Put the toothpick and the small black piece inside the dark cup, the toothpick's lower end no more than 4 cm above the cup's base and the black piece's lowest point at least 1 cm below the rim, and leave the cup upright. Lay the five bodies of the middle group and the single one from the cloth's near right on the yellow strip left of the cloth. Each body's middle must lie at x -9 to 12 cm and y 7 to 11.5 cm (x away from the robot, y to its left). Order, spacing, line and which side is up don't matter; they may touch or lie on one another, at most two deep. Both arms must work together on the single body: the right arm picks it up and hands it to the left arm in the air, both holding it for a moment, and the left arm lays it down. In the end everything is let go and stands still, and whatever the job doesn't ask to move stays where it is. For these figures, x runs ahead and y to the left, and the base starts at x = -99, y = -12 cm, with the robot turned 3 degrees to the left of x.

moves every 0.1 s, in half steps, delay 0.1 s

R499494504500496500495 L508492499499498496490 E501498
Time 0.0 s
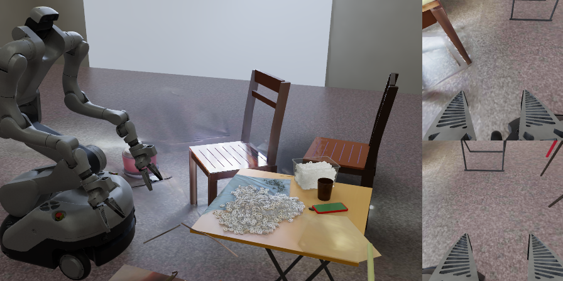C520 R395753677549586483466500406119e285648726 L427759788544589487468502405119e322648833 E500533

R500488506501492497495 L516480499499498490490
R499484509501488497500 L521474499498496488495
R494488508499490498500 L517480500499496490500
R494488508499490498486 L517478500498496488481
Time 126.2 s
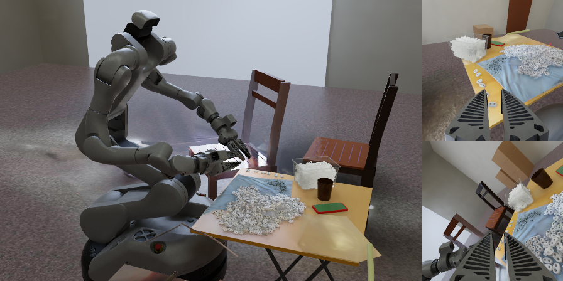C520 R528672670571520567529579446023e398649650 L541695729557554437426500433030e425609818 E500533

hold
hold
hold
hold
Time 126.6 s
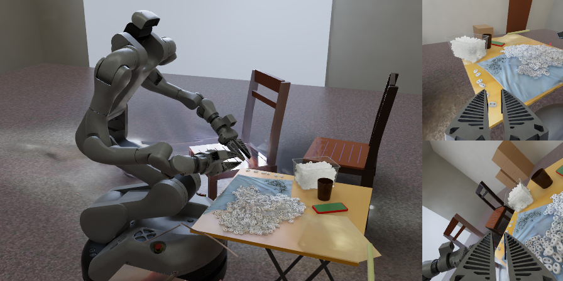C520 R528672670571520567529579446023e398649650 L541695729557554437426500433030e425609818 E500533

done
